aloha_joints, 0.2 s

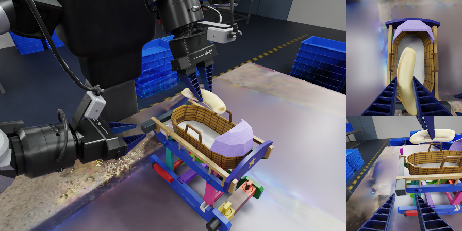R joints -57 -75 68 -80 11 -68 -19, 369 -141 214, -3 97 -24, 100 2 -4, 41. L joints -103 39 -63 -99 71 98 3, 444 9 289, 51 4 -86, 6 -100 -1, 30. Camera 720 -321 550, -61 51 -60, 64 77 0
[-1.801, 0.679, -1.099, -1.729, 1.247, 1.706, 0.051, 0.29, -0.996, -1.317, 1.190, -1.397, 0.190, -1.188, -0.328, 0.39]

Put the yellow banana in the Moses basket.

[-1.812, 0.636, -1.195, -1.677, 1.227, 1.603, 0.056, 0.00, -0.996, -1.317, 1.190, -1.397, 0.190, -1.188, -0.328, 0.39]
